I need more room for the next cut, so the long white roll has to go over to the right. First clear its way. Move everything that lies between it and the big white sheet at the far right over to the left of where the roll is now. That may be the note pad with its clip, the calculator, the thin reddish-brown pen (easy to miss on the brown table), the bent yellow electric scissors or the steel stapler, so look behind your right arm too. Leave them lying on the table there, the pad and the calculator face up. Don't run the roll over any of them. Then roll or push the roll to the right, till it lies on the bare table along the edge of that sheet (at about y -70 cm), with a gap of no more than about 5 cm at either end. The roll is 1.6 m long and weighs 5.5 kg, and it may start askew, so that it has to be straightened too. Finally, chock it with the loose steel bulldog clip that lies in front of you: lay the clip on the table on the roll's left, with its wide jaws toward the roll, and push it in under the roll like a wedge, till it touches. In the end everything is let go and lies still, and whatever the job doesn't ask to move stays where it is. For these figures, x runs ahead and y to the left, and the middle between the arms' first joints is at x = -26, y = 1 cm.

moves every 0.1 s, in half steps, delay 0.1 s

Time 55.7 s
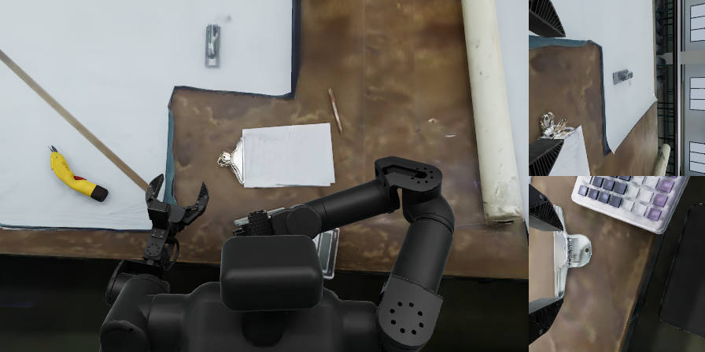C572 R495799306493597523403499474078e584722305 L448778341519529594598501480109e423750197

R527506510
R512504503
R505500502
hold
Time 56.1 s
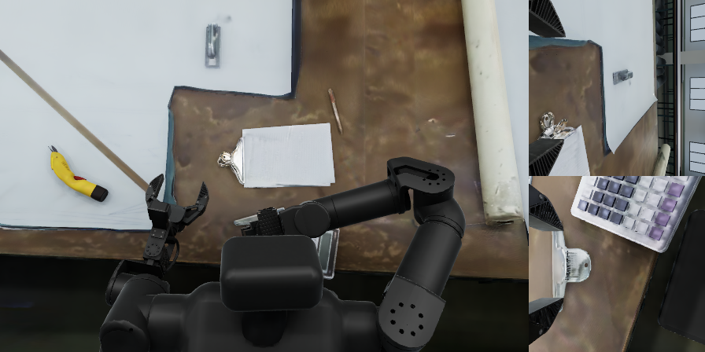C572 R499800307493597523403499474078e588721304 L448778341519529594598501480109e423750197

hold
R501504502
R501510502
R502512504
R503514501
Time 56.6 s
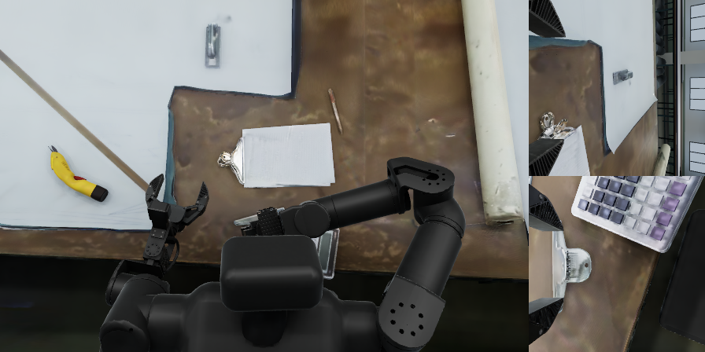C572 R499802308493597524403499474078e588721304 L448778341519529594598501480109e423750197

R501514502
R502512499
R500512500
R500514500
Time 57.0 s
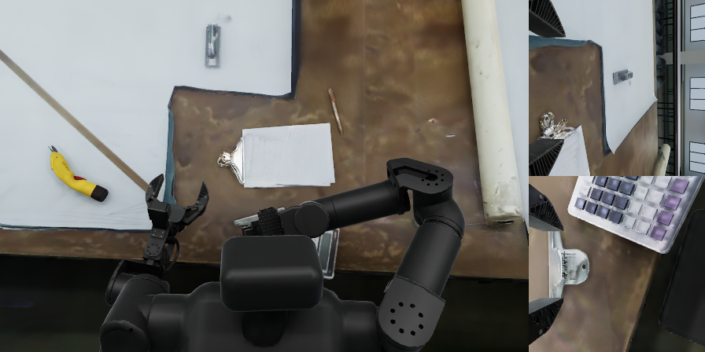C572 R499804308493597524403499474078e588722304 L448778341519529594598501480109e423750197

R500512500
R500512500
R500514500
R500514500
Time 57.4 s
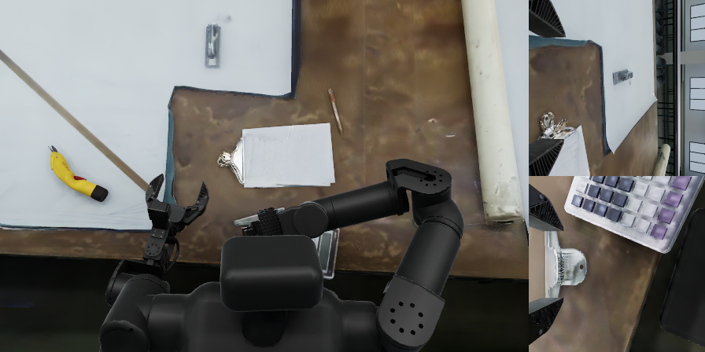C572 R499806308493597524403499474078e588722304 L448778341519529594598501480109e423750197

R500514500
R500514500
R502512499
R499512498
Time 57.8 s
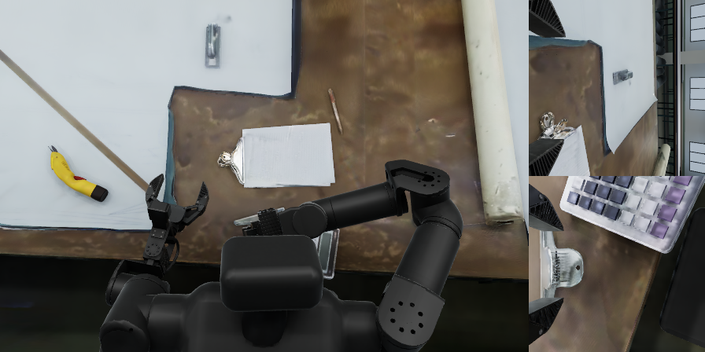C572 R499808309493597524403499474078e588723304 L448778341519529594598501480109e423750197

R500514500
R500512500
R500506500499498498460
R499502498499498498460
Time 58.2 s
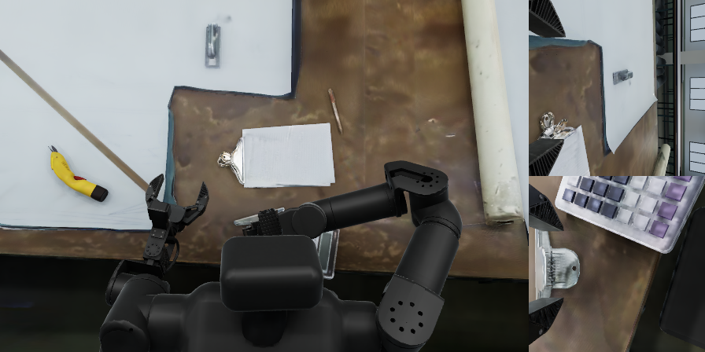C572 R499810309493597523403500474071e587724303 L448778341519529594598501480109e423750197

R499500498500500500460
R501500502502500499460
R500500500500500500460
R502500499500500500460
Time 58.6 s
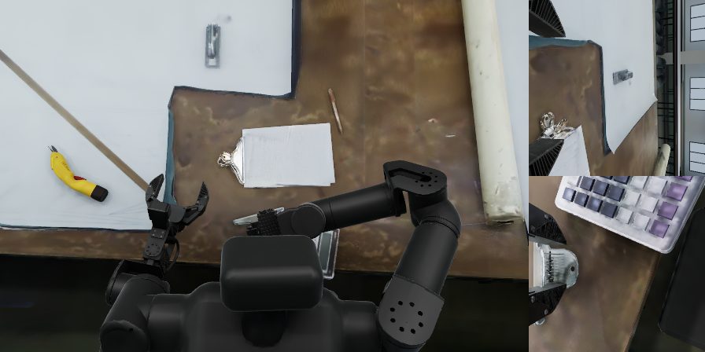C572 R499810309494597524404500474048e587724304 L448778341519529594598501480109e423750197

R500500500500500500460
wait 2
R500484500
R500466500
R509440505501504502490
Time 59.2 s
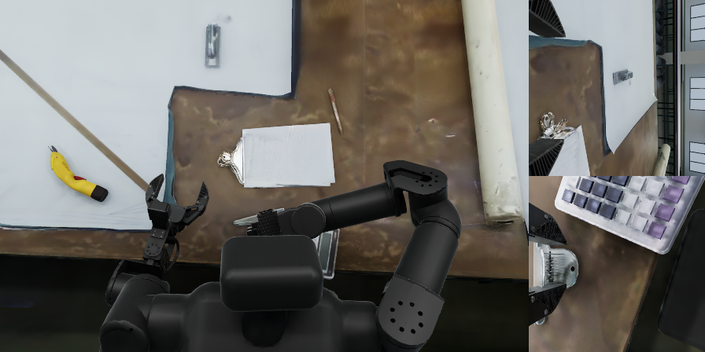C572 R499808308494597523404500474048e589722303 L448778341519529594598501480109e423750197

R518424510501508502490
R558430522501524502490
R592444533502540504490
R625466537502550504490
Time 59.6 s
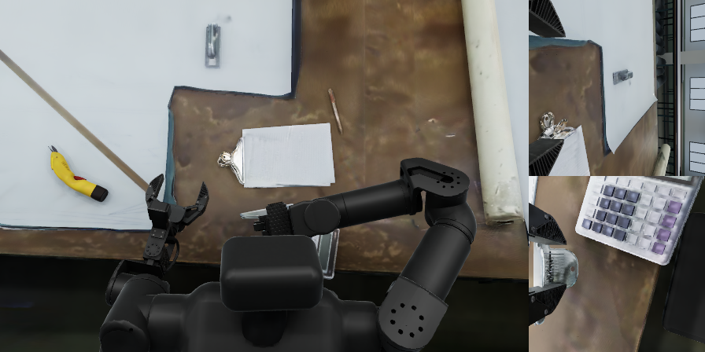C572 R510795311497597523401499489048e599717298 L448778341519529594598501480109e423750197

R633478536502554504490
R639484535500556504490
R637484534498556505490
R640486537499556503490
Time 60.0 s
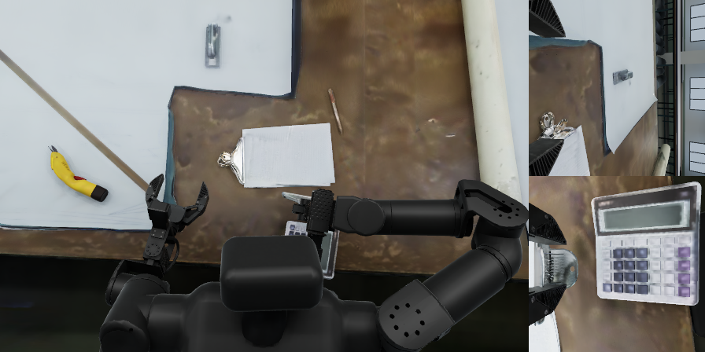C572 R537792318503597523404496527048e617711281 L448778341519529594598501480109e423750197

R639488540501556502490
R641490539501556502490
R642492541501556502490
R644496540500554500490
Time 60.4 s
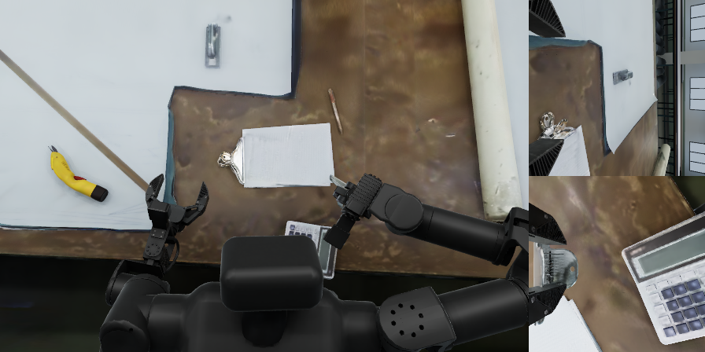C572 R564791325509598520421495562048e627705264 L448778341519529594598501480109e423750197

R644500540500554500490
R642504541500554500490
R642506541500554500490
R642508541499552498490
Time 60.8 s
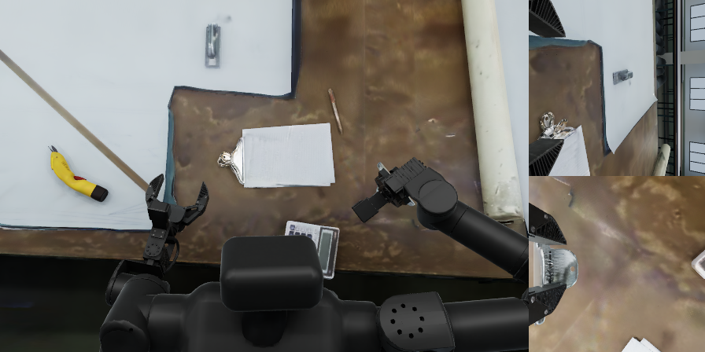C572 R592792332515598513449496586048e630702255 L448778341519529594598501480109e423750197

R644508540501552497490
R641508539501552497490
R640508537499552498490
R624518536499544498490
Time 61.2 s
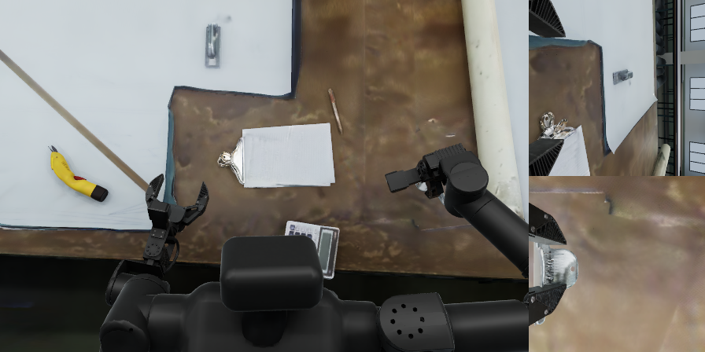C572 R620795338520598506484498599048e630703255 L448778341519529594598501480109e423750197

R611526531499536498490e492526526
R586544515498524496490e491534524
R568564500496516495490
R548560494496508495490
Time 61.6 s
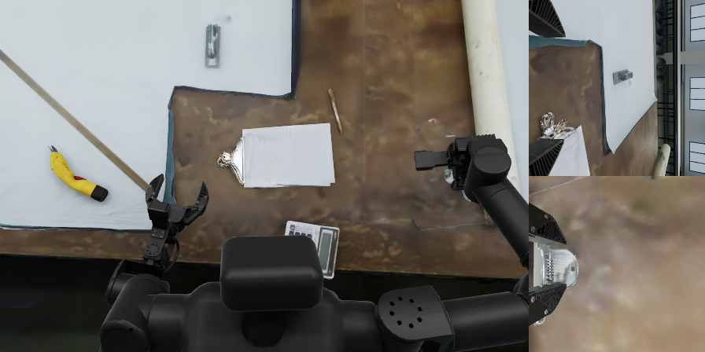C572 R639802342523597501502498600048e628706260 L448778341519529594598501480109e423750197

R540542497498506496490
R538528496
R538522496
R531514497
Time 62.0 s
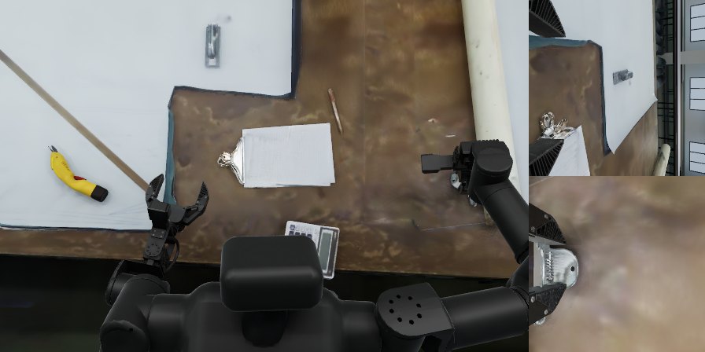C572 R647808342524597500504499600048e627709262 L448778341519529594598501480109e423750197

R525510497
R522504499
R520502500
R520500500
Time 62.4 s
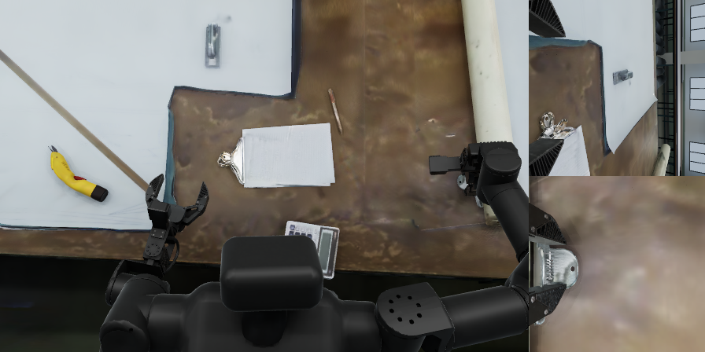C572 R651810341525597500505499600048e627710262 L448778341519529594598501480109e423750197

R518500501
R518500501
R519500502
R518500501
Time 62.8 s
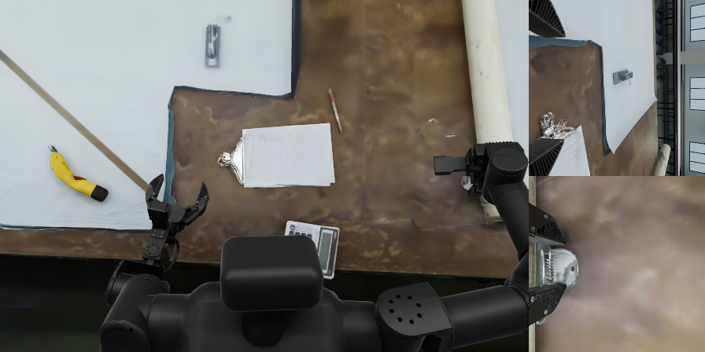C572 R654810342524597500504500600048e627710263 L448778341519529594598501480109e423750197

R513498500
R506498499
R506500499
R506500499
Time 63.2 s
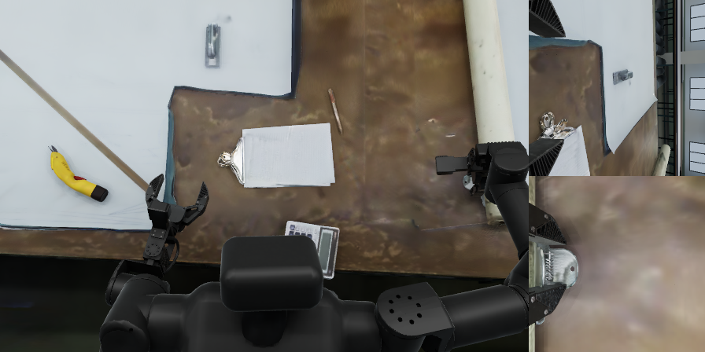C572 R654810342524597500504499600048e627710263 L448778341519529594598501480109e423750197

R506498499
R506498499
R506500499
R506500499
R506500499500500500520
R506500499500500500520
R504500498499500498518
R491502500500500500508
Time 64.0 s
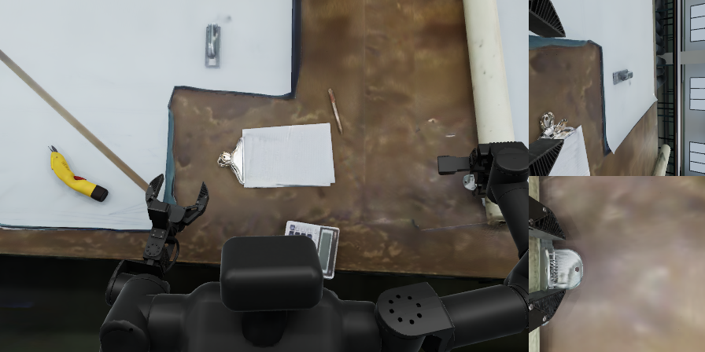C572 R656810341525597500505499600065e627710263 L448778341519529594598501480109e423750197

R489488501
R493474499
R490450502
R485434505
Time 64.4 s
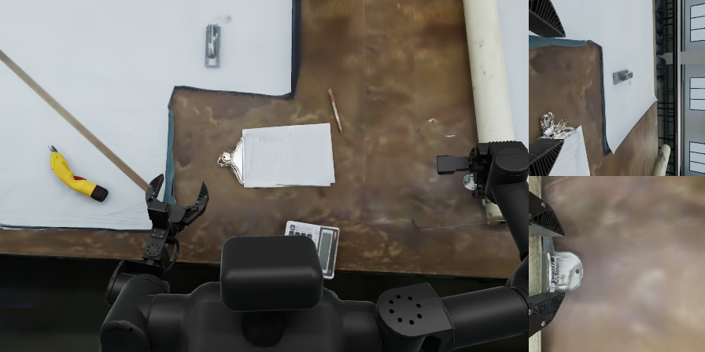C572 R654805341525597499505500600067e628708261 L448778341519529594598501480109e423750197

R473424508
R464420508
R445424510503498501508
R436428509503498501508
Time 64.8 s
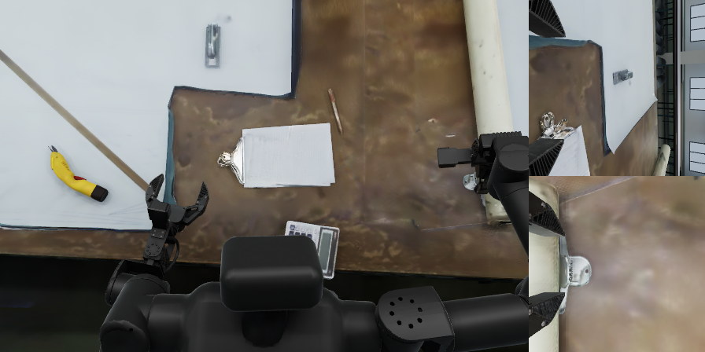C572 R648791341525597499506500600068e629704258 L448778341519529594598501480109e423750197

R438442509501498502510
R450452510501498502506
R464466508502498499505
R474476505
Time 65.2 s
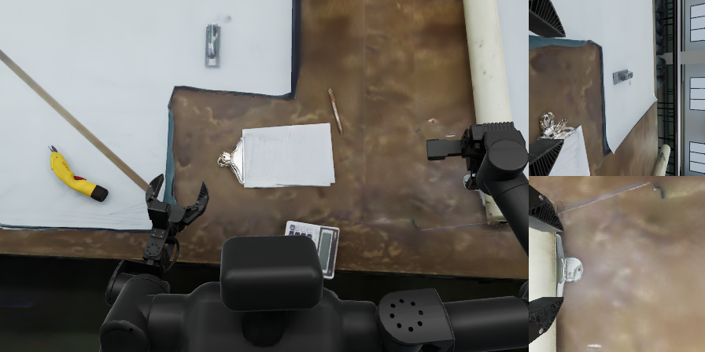C572 R638782342524597499505500600078e630702257 L448778341519529594598501480109e423750197

R486488502
R496494502
R499496503
R499496503
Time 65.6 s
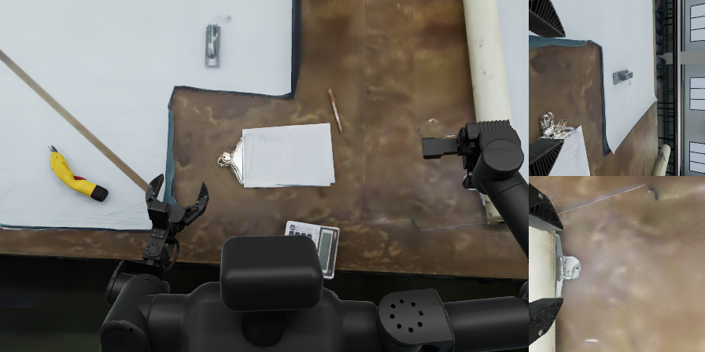C572 R636780342524597499505499600079e630702257 L448778341519529594598501480109e423750197

R499496503
hold
hold
hold
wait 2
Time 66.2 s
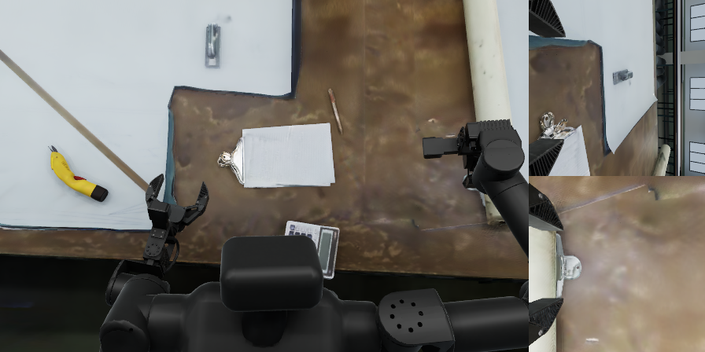C572 R636780342524597499505499600079e630702257 L448778341519529594598501480109e423750197

hold
hold
hold
hold
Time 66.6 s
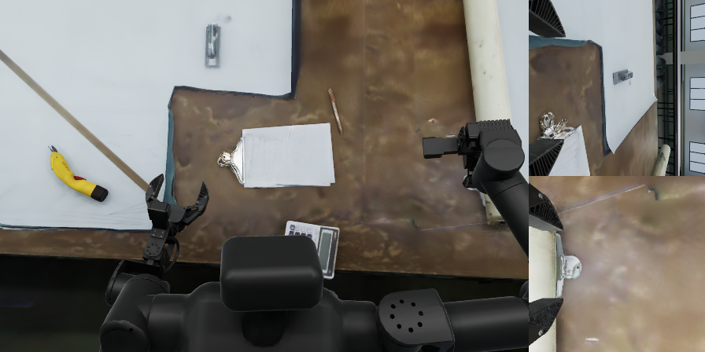C572 R636780342524597500505499600079e630702257 L448778341519529594598501480109e423750197

hold
hold
hold
hold
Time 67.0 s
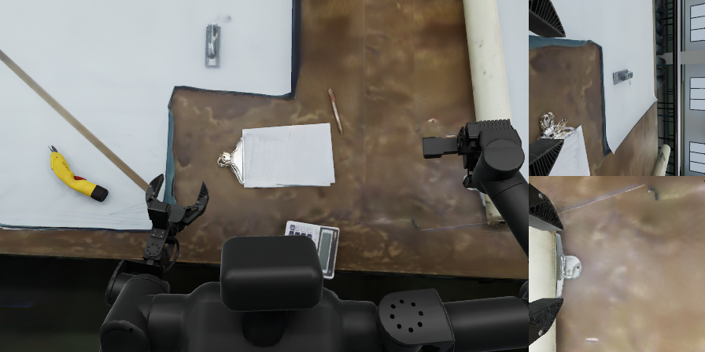C572 R636780342524597500505499600079e630702257 L448778341519529594598501480109e423750197

done
